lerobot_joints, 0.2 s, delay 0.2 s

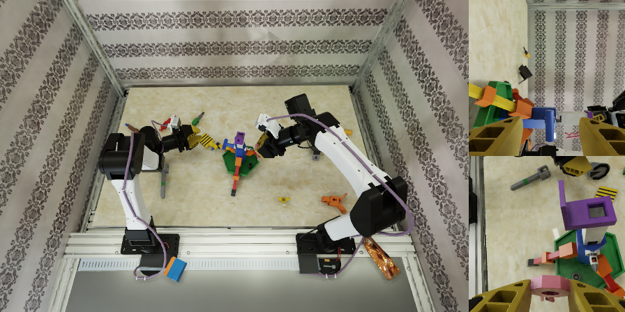R joints 23 83 74 -52 -40 -34, 265 -79 236, 8 74 -67, 94 -28 -20, 27. L joints 3 118 40 78 71 -91, 381 151 139, 32 -95 0, 0 0 100, 43. Camera -173 -11 966, 49 2 -87, 0 -100 -2
{"right_j1.pos": 22.5, "right_j2.pos": 82.6, "right_j3.pos": 73.6, "right_j4.pos": -52.3, "right_j5.pos": -40.4, "right_j6.pos": -34.5, "right_grip.pos": 29, "left_j1.pos": 2.9, "left_j2.pos": 117.6, "left_j3.pos": 40.3, "left_j4.pos": 78.0, "left_j5.pos": 71.3, "left_j6.pos": -90.7, "left_grip.pos": 46}

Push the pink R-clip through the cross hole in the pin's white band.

{"right_j1.pos": 19.6, "right_j2.pos": 88.8, "right_j3.pos": 66.2, "right_j4.pos": -24.3, "right_j5.pos": -47.5, "right_j6.pos": -37.1, "right_grip.pos": 0, "left_j1.pos": 2.9, "left_j2.pos": 117.6, "left_j3.pos": 40.3, "left_j4.pos": 78.0, "left_j5.pos": 71.3, "left_j6.pos": -90.7, "left_grip.pos": 47}
